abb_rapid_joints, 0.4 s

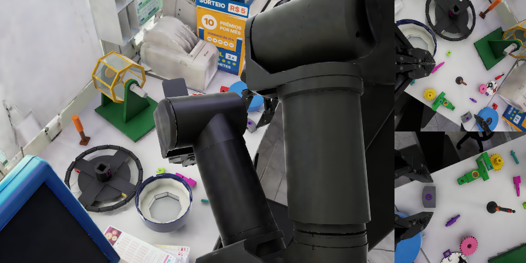R joints 14 -56 48 -135 -16 58 0, 131 -138 31, 16 30 -94, 89 -45 1, 68. L joints 30 49 -2 -158 25 79 -13, 220 180 170, 27 -32 -91, -76 -65 0, 0. Camera -21 596 847, 27 -58 -77, -90 -43 0
T_ROB_R: MoveAbsJ [14.5,-55.6,47.9,-135.0,-15.7,58.0,0.4], vmax, fine, tool0;
T_ROB_R: g_MoveTo 68.3;
T_ROB_L: MoveAbsJ [29.8,49.0,-2.2,-157.6,25.4,79.3,-13.1], vmax, fine, tool0;
T_ROB_L: g_MoveTo 0.0;

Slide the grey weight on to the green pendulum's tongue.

T_ROB_R: MoveAbsJ [13.4,-54.1,49.2,-132.8,-14.6,57.3,0.8], vmax, fine, tool0;
T_ROB_R: g_MoveTo 68.5;
